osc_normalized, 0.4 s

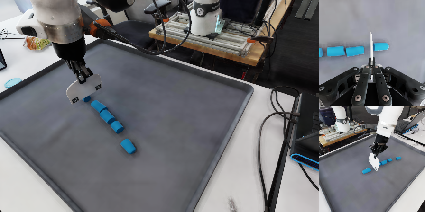R 660 -104 126, -6 -28 -96, -18 -94 28, 3. Camera 878 362 461, -54 -42 -72, -57 82 -6

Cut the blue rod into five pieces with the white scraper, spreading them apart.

[0.000, 0.000, 0.000, 0.000, 0.000, 0.000, 1.00]
